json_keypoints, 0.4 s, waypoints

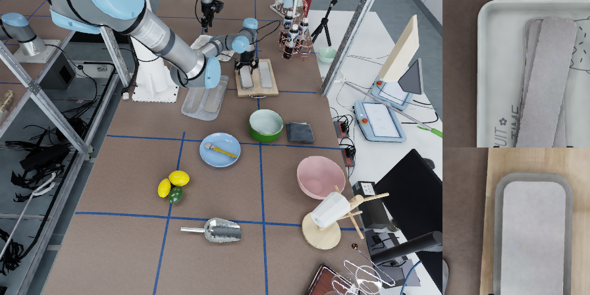R 518 96 40, 0 0 -100, 99 13 0, 75. L 267 437 125, 0 0 -100, -34 -94 0, 68. Camera 431 -1119 1007, -3 56 -83, 100 5 0
{"right": {"points": [517.9, 96.8, 160.5, 470.5, 90.0, 40.6, 564.6, 102.8, 40.3]}, "left": {"points": [267.2, 436.8, 245.4, 251.8, 395.5, 125.3, 282.0, 478.6, 125.4]}}

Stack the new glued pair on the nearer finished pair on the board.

{"right": {"points": [519.1, 99.8, 149.0, 467.8, 92.6, 29.2, 569.6, 106.2, 28.8]}, "left": {"points": [267.4, 437.1, 245.5, 252.0, 395.7, 125.5, 282.2, 478.8, 125.5]}}
